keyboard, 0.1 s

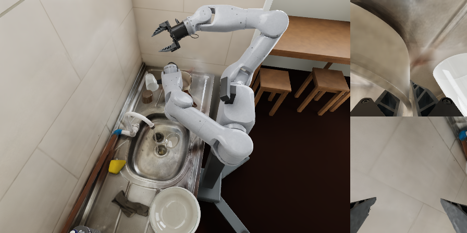R -90 573 854, -90 34 -29, 43 47 -77, 82. L -63 962 973, -14 82 55, -98 -3 -21, 6. Camera 1024, 0 81 58, 100 0 0

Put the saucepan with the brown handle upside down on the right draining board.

L> r20 w1 x6
